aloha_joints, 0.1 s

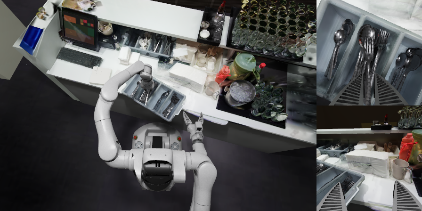R joints -143 4 8 -166 6 -24 7, 354 -257 223, 93 0 -37, -1 -100 -3, 119. L joints -29 20 116 -63 -168 53 56, 573 83 142, 8 0 -100, -13 -99 -1, 23. Camera -49 8 1393, 37 -1 -93, 2 -100 1
[-0.510, 0.353, 2.023, -1.095, -2.924, 0.931, 0.982, 0.19, -2.504, 0.076, 0.140, -2.894, 0.099, -0.414, 0.114, 0.99]

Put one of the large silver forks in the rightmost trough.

[-0.503, 0.350, 2.025, -1.090, -2.916, 0.926, 0.967, 0.18, -2.504, 0.076, 0.140, -2.894, 0.099, -0.414, 0.114, 0.99]
